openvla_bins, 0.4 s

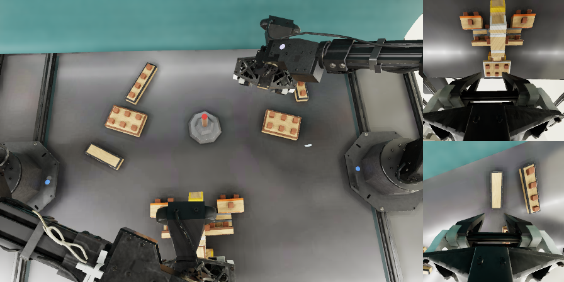R 137 -153 741, 6 7 100, 97 25 -7, 51. L -41 244 512, -5 28 96, 100 -3 6, 55. Camera 704, 1 -29 -96

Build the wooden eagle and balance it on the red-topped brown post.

130 127 132 128 128 128 212 127 128 128 128 128 128 233
